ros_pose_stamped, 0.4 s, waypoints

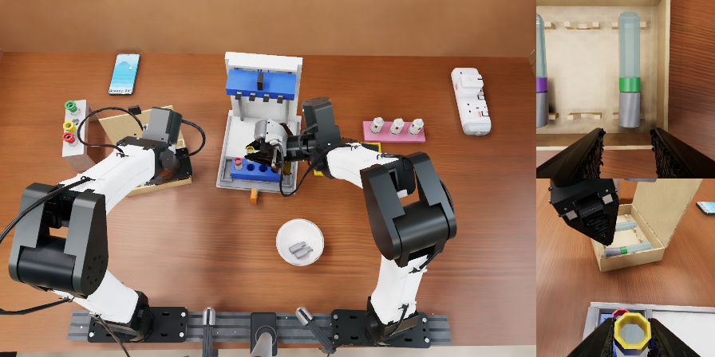R 368 25 121, 11 92 -38, 99 -9 6, 17. L 348 214 60, 33 7 -94, 24 -97 1, 28. Camera -44 -21 886, 41 1 -91, 1 -100 0
right_pose: {position: {x: 0.3678, y: 0.0254, z: 0.1213}, orientation: {x: -0.602, y: -0.571, z: -0.428, w: 0.358}}
right_gripper: {position: 0.0169}
left_pose: {position: {x: 0.3482, y: 0.2135, z: 0.0602}, orientation: {x: -0.978, y: -0.119, z: -0.169, w: 0.015}}
left_gripper: {position: 0.0278}

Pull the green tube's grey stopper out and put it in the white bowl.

right_pose: {position: {x: 0.3672, y: 0.0265, z: 0.1136}, orientation: {x: -0.603, y: -0.570, z: -0.422, w: 0.366}}
right_gripper: {position: 0.0000}
left_pose: {position: {x: 0.3481, y: 0.2138, z: 0.0601}, orientation: {x: -0.978, y: -0.119, z: -0.169, w: 0.015}}
left_gripper: {position: 0.0277}
